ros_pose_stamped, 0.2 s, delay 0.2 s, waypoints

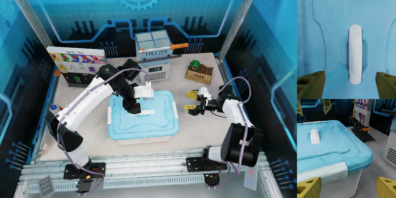R 255 -210 209, 31 94 -13, 95 -32 2, 59. L 228 25 250, 2 -38 -93, -100 -2 -1, 59. Camera -183 2 945, 53 -3 -85, -5 -100 0
right_pose: {position: {x: 0.2545, y: -0.2101, z: 0.2088}, orientation: {x: -0.607, y: -0.445, z: -0.537, w: 0.380}}
right_gripper: {position: 0.0592}
left_pose: {position: {x: 0.2275, y: 0.0251, z: 0.2498}, orientation: {x: 0.700, y: -0.688, z: 0.140, w: 0.131}}
left_gripper: {position: 0.0593}

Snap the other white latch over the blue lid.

right_pose: {position: {x: 0.2525, y: -0.2100, z: 0.2087}, orientation: {x: -0.610, y: -0.445, z: -0.533, w: 0.381}}
right_gripper: {position: 0.0596}
left_pose: {position: {x: 0.2157, y: 0.0392, z: 0.2686}, orientation: {x: 0.704, y: -0.685, z: 0.136, w: 0.130}}
left_gripper: {position: 0.0599}
